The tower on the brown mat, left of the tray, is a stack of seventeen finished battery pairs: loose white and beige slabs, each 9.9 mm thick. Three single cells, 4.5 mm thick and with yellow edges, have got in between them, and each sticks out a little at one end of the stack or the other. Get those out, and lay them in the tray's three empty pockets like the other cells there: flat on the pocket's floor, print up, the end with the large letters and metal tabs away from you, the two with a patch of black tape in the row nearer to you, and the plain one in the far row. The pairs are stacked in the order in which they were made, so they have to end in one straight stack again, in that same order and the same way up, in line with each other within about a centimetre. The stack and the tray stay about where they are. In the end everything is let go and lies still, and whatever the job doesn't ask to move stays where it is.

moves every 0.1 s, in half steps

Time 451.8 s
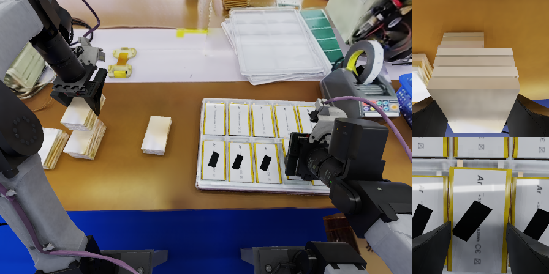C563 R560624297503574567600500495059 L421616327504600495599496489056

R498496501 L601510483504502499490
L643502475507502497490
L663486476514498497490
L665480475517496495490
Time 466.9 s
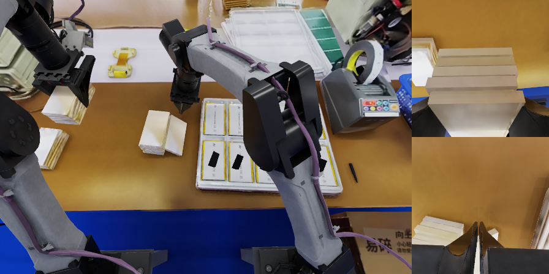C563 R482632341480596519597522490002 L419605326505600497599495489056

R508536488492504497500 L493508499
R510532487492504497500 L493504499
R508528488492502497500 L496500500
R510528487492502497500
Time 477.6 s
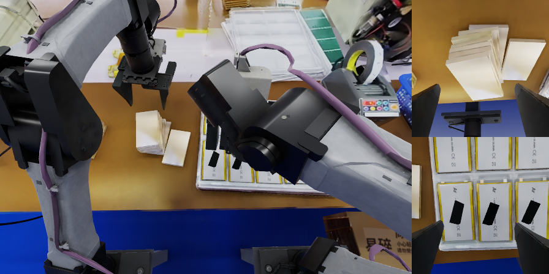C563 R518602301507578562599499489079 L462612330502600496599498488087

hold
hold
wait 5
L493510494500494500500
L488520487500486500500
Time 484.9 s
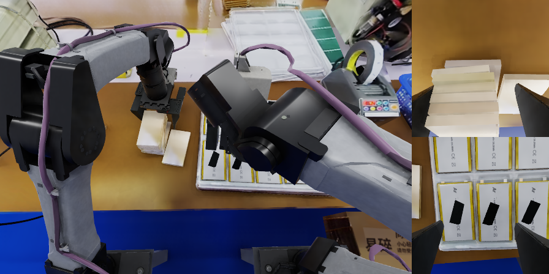C563 R518602301507578562599499489079 L466633328503600495599496487087

L480496504
L480496504
L480500504
L480504504
L480508504
L480512504
L479512502
L479512502
L479512502
L479512502
L479512502
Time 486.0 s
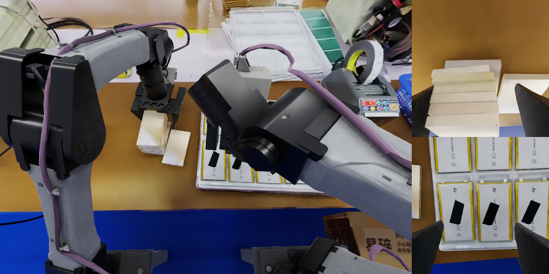C563 R518602301507578562599499489079 L466633328503600495599496487087

L481512501
L481512501
L481512501
L491502499
L501492497501500504500
L496488500501498504500
L488486503
L480486504
L476486505
L478488504
L478488504
L484494502
L486500501
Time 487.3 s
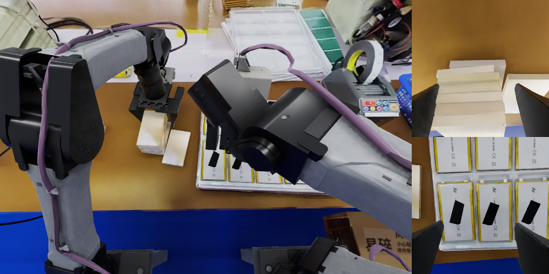C563 R518602301507578562599499489079 L465633328504600495599496487087

L487506501
L486512497
L486510493
L485506489496498506500
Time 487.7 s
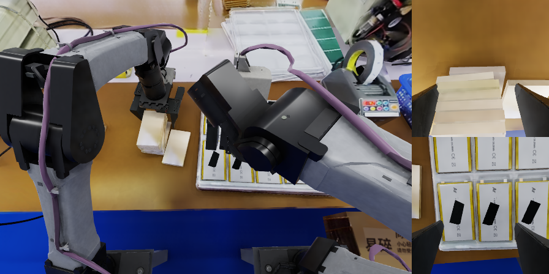C563 R518602301507578562599499489079 L465635329504600496599496487087

L486502491498498505500
L486500493
L486498493
L484498493
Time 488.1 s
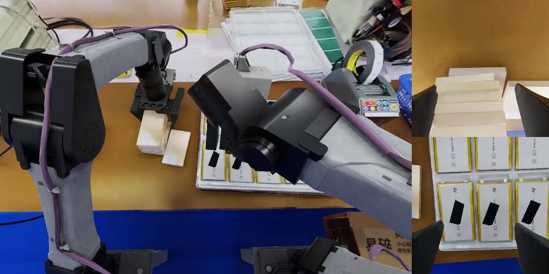C563 R518602301507578562599499489079 L465635328504600495599496487087

L487496494
L488494496
L491494499
L494492500
L494492500
L494492500
L494492500
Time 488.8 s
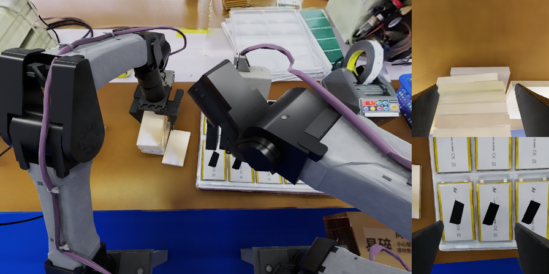C563 R518602301507578562599499489079 L464636328503600494599496487087

L496494500
L496494501
L499494503
L503494503
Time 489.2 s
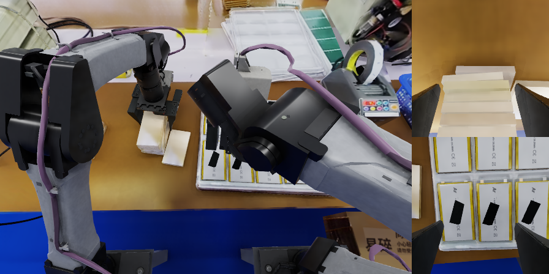C563 R518602301507578562599499489079 L463635328501600495599498488087

L505494502
L507496501
L507496501
L507496501
L507496501
L507496501
L505496502
L505498502
L511496500501500497495
L514496499499502498495
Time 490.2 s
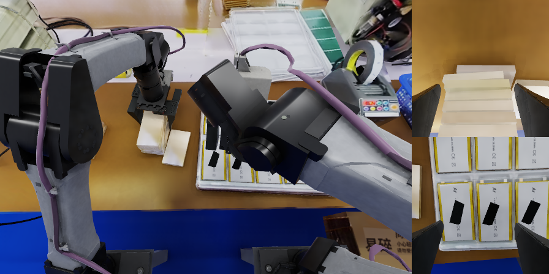C563 R518602301507578562599499489079 L463635328501600495599498488084

L514498499499500498491
L513498501502500499494
L513500501502500499491
L515498500500500500494
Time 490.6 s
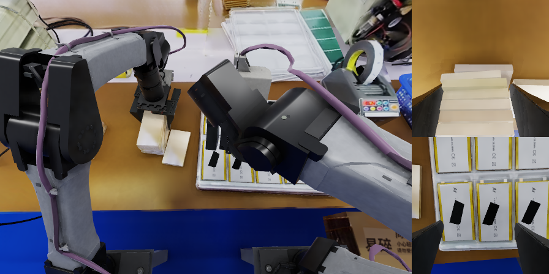C563 R518602301507578562599499489079 L464635328502600495599498488073

L514500499500500500491
L515500500500500500494
L517500500499500498491
L522500500501500497494
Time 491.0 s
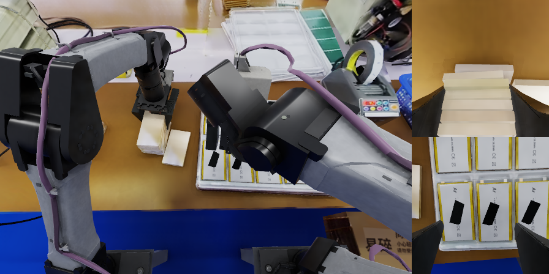C563 R518602301507578562599499489079 L463635328500600496599499488063

L523500499501500497492
L523500497500500496494
L522500496
L520500496
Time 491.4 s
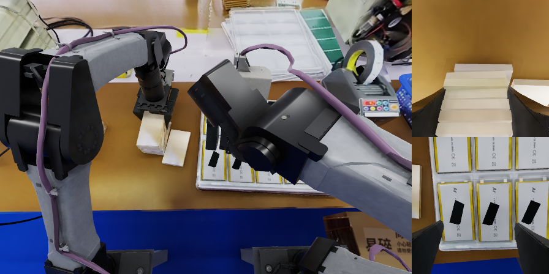C563 R518602301507578562599499489079 L464635328500600496599499488059

L520500496
L520500496
L520502496
L516502498
L510502498
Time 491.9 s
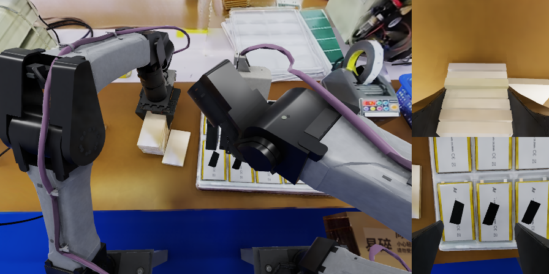C563 R518602301507578562599499489079 L465634327501600496599499487058

L506502498
L504502499
L504502499
hold
L504502499
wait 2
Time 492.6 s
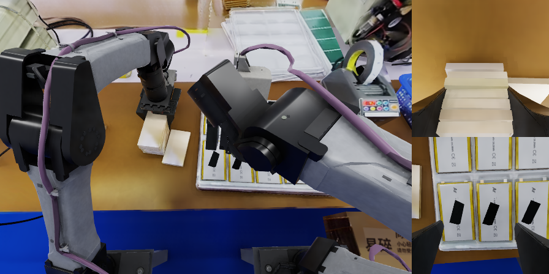C563 R518602301507578562599499489079 L466634327502600496599498488058

hold
hold
R513492506500502500508 L494502502498498501530
R526484511500502500508 L488502503498498501530
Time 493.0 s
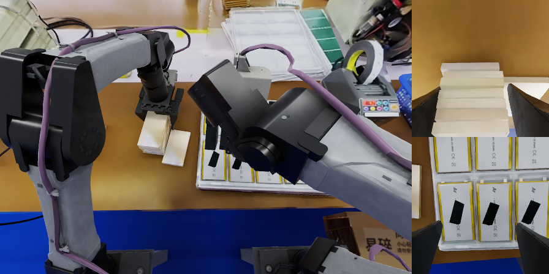C563 R518602301507579561599499489084 L467634327505600495599495488078

R556462521503498501505 L483502507501498504518
R580438528505496502500 L476502510504500509500
R605412536510490503500 L471490509503500512500
R613398539509484501500 L469476508503500512500
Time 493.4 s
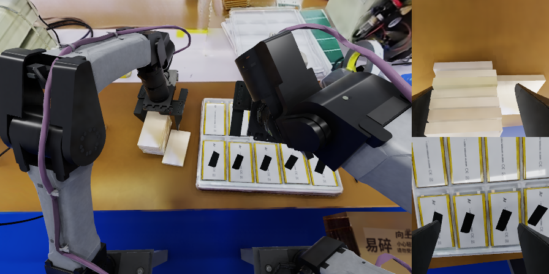C563 R534595306510578562599500485086 L469634326507600494599492489087

R604394540509480501500 L470444512504500511500
R590400537509476501500 L471416518506500510500
R560424526507476501500 L472396522511500511500
R535442516507476501500 L472390526513500510500
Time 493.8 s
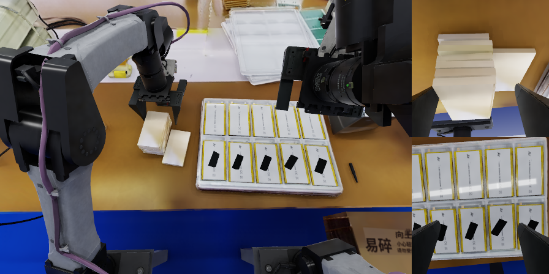C563 R550584312507576565599500489086 L469621326507599490599492489087

R509462507505480502500 L481404506527502509500
R500472504503486503500 L491420488543502506500
R494476502503490503500 L500448442565502506500
R497474503505494502500 L507466409581498504500
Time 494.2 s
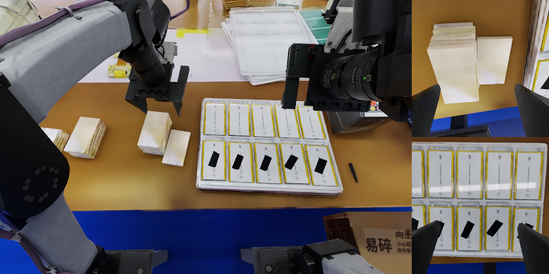C563 R551582312503576565600500495086 L474610321514597519598489484087

R498476505505496502500 L502486385586496504489
R500476504505498502500 L494500384588490506489
R500480504 L485520398580486507493
R501490502 L475534411573482510500
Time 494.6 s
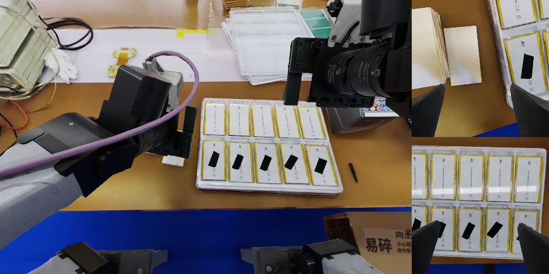C563 R551580313502575567600501496086 L483609300528573563595488471076

L460548454551476514500
L449558486533472517500
L444564516516470519500
L445566520510474520500
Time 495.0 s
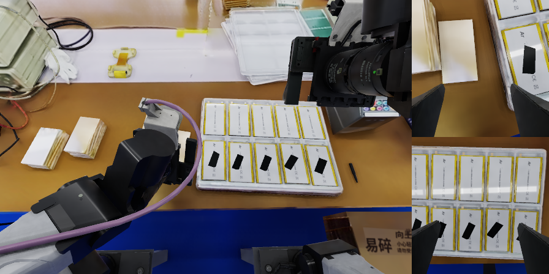C563 R551579313502574567600501496086 L483617295527561575596491473076

L451558522507478519500
L453558517503480518500
L454540514503482518500
L455526511503482518500
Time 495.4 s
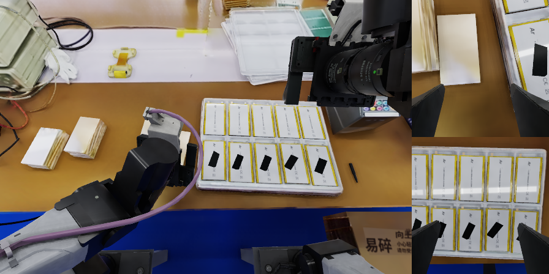C563 R551579313502574567600501496086 L482624295526561575596492474076

L458516513505484517500
L458514514505484517500
L457514515505484517500
L458514514504484516500
L462510513504484516500
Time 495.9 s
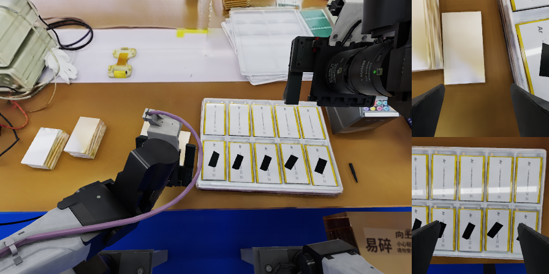C563 R551579313502574567600501496086 L481625295522562576597494476076

L470504510505488513500
L478500509506492509500
L485498506504494505500
L493498503
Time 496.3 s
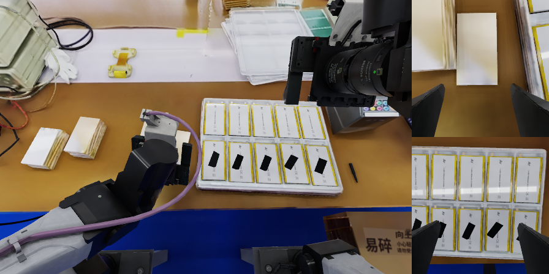C563 R551579313502574567600501496086 L477626297516561578598499481076

hold
hold
hold
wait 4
L503512503
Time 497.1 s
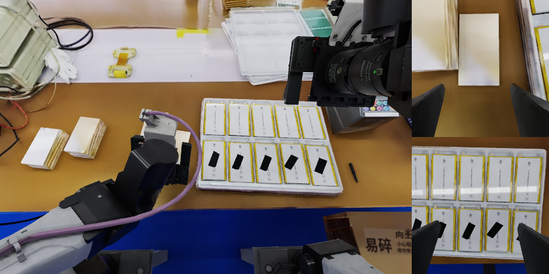C563 R551579313502574567600501496086 L477625297515560579598500481076

L503526507
L502546510
L499560509493502505500
L498554505493504505500
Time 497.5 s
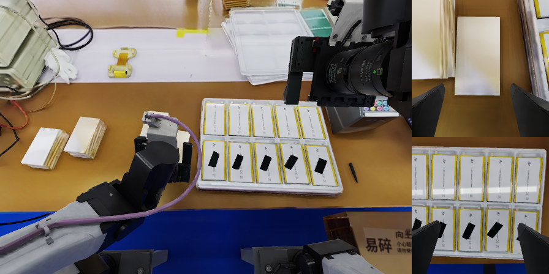C563 R551579313502574567600501496086 L478631300515558580598499483076

L500544504493504503500
L501534504494504502500
L506532504494504502500
L504524499494504502500
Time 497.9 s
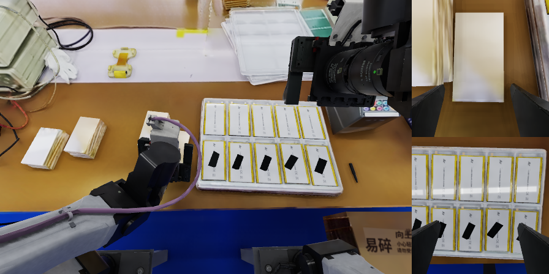C563 R551579313502574567600501496086 L477636301514559579598499482076

L503516497496504501500
L503510497
L503508497
L500510496496504500500
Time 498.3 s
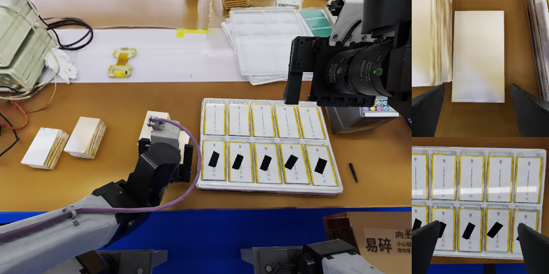C563 R551579313502574567600501496086 L477636301515559579598499482076

L503508497
L503508497
L503504497
hold
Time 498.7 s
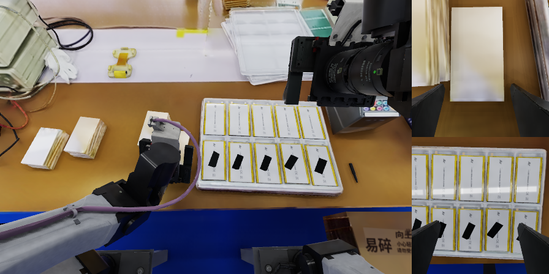C563 R551579313502574567600501496086 L478637301516560578598499481076

hold
hold
hold
L498502501501498502491
L498504501501498502491
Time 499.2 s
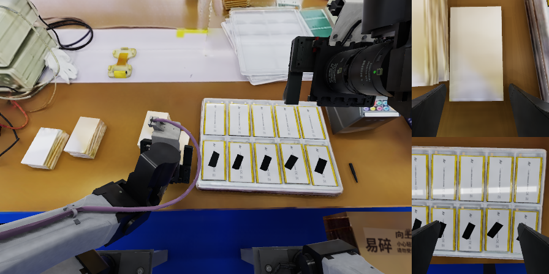C563 R551579313502574567600501496086 L478637300516561578598499480070

L498506501498498501473
L498502501500500500478
L498502501501498502488
L498502501501500502490
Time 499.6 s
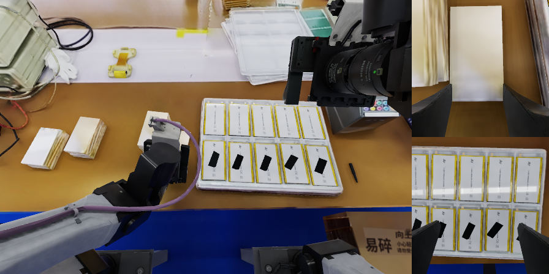C563 R551579313502574567600501496086 L478637301516561578598499480056

L498502501501500502490
L498502501500500500490
hold
hold
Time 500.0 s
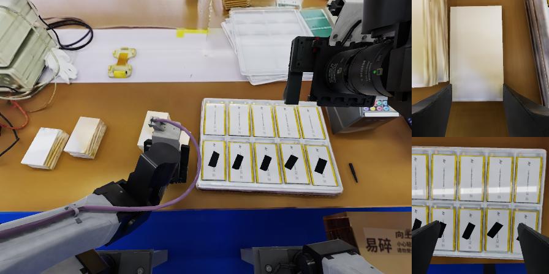C563 R551579313502574567600501496086 L478637301517560578598499480056

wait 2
L506494498502500499490
L512484497505502496490
L517466500507504497490
L521448504509504496490
L525438509512504497490
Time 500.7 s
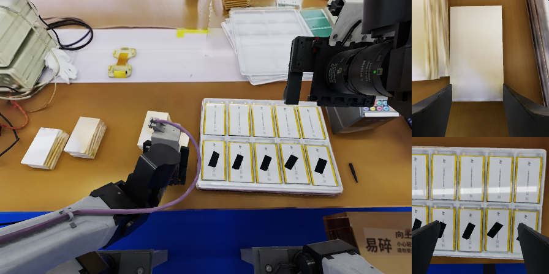C563 R551579313502574567600501496086 L477637299516562577598500479056

L531428518514504497490
L531432524515502494490
L530434527518502491490
L526442526515500490490
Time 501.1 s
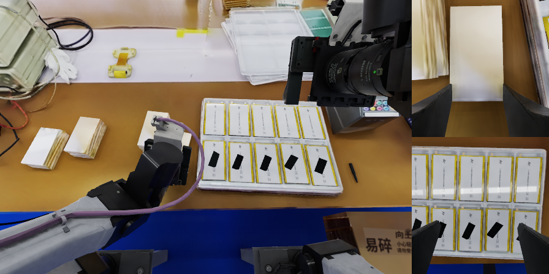C563 R551579313502574567600501496086 L478635299517562576597502477056

L524448523515500490490
L524448523515500490490
L524448523515500490490
L519454520512500493490
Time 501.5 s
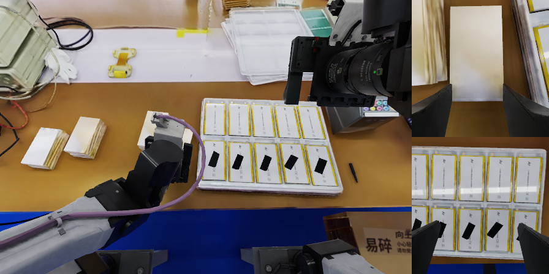C563 R551579313502574567600501496086 L480631300518559579597500477056

L512470513509498494490
L504488505
hold
hold
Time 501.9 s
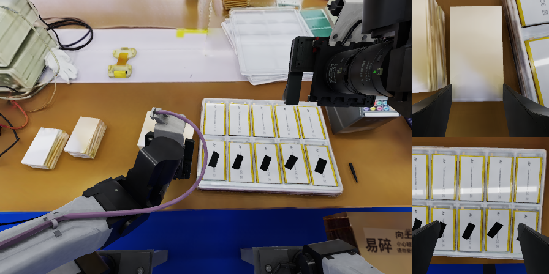C563 R551579313502574567600501496086 L481628302519556580597500477056

hold
hold
L502490499
L500478500
L503442501
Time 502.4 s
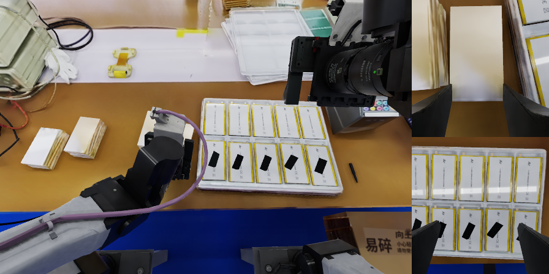C563 R551579313502574567600501496086 L480627301518558579597501477056

L504412505501496497490
L501398513504494494490
L496402517506492493490
L463438521505492496490
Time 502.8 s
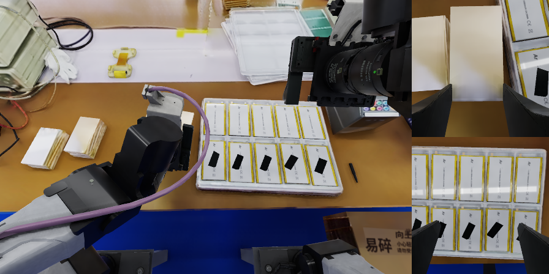C563 R551579313502574567600501496086 L481612302517557580598500479056

L438470527501492497490
L416496532498494501490
L417510529496500501490
L442530517494506502490
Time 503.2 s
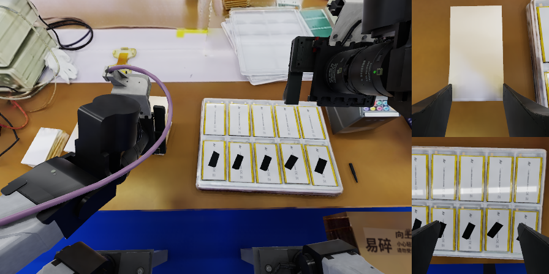C563 R551579313502574567600501496086 L467607309509554584599498490056

L467552504492512501490
L490570491486514503490
L499576486484512502490
L503568486482510503490
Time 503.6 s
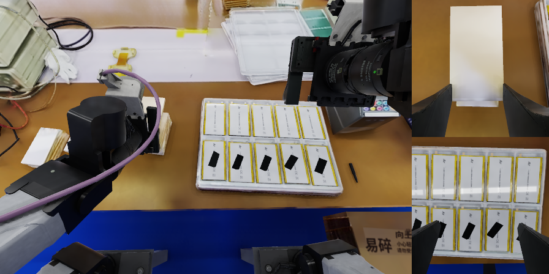C563 R551579313502574567600501496086 L464612310512555583599498487056

L499562486482508503490
L497554486484506504490
L497552486484506504490
L497546486486504503490
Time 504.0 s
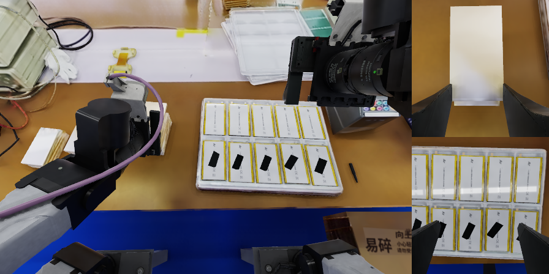C563 R551579313502574567600501496086 L464616310512558581599498486056

L497540486488504503490
L497536486490504502490
L497536486490504502490
L497536486490504502490
L497534488490504502490
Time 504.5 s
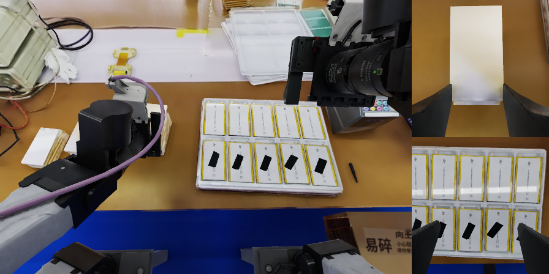C563 R551579313502574567600501496086 L464618309512560579599499486056

L498528490492504501490
L500516494
L499506498
hold
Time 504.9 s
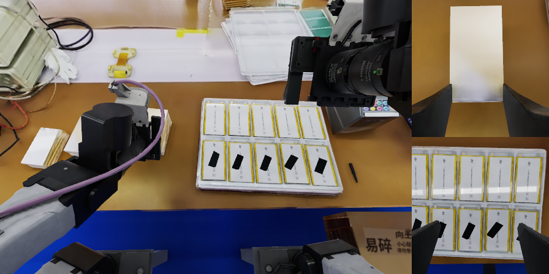C563 R551579313502574567600501496086 L464620308513561578599499485056

hold
hold
hold
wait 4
L499502498498500501532
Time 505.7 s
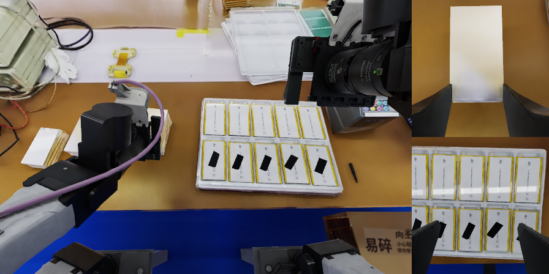C563 R551579313502574567600501496086 L463620308513561578599499485061

L499502498498500501532
L499502498500500500522
hold
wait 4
L500486500504500499500
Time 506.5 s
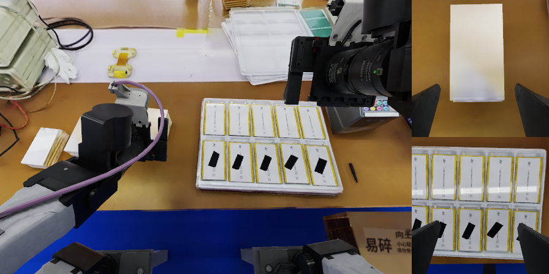C563 R551579313502574567600501496086 L463620308513562578599499485087

L503470501509500496500
L491450506510500494500
L482436509509500494500
L448442527477500501500
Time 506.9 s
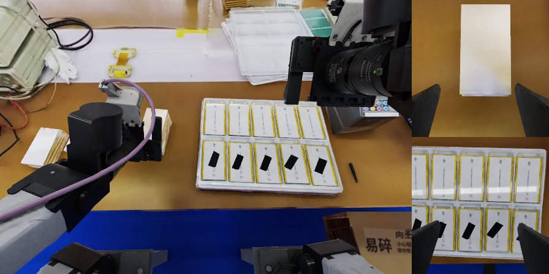C563 R551579313502574567600501496086 L459617307511564576599498487087

L425440545452502504500
L399452566433506505500
L386468571423512507500
L378494577427516506500
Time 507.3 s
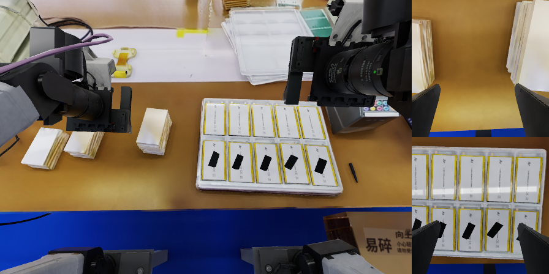C563 R551579313502574567600501496086 L440612313505593537600497494087

L373512581436518506500
L382526571448516506500
L388530564457514506500
L416520549471512507500
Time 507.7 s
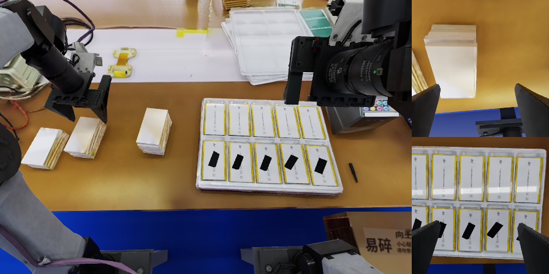C563 R551579313502574567600501496086 L421617323507600502599493492087

L436512539481510507500
L464500523492508507500
L481494516500506506500
L488494509500504506500
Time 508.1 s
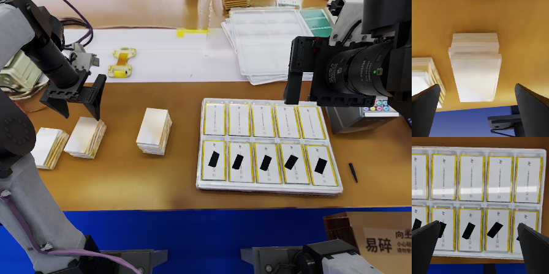C563 R551579313502574567600501496086 L416619326506600496599494489087

L492494507
L492494507
L494494507
L496496506
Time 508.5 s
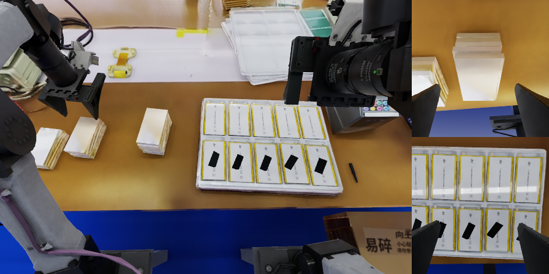C563 R551579313502574567600501496086 L415618326504600496599495489087

hold
hold
hold
hold
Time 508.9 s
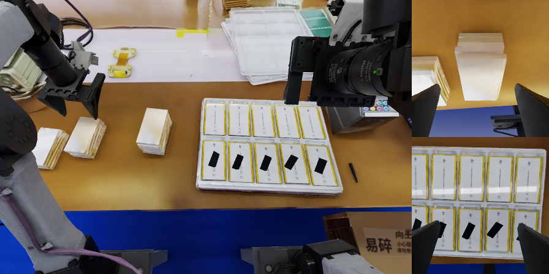C563 R551579313502574567600501496086 L414618326503600496599496489087

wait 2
L498512490507500501500
L496522480514500503500
L499544453514500503500
L495546439517500504500
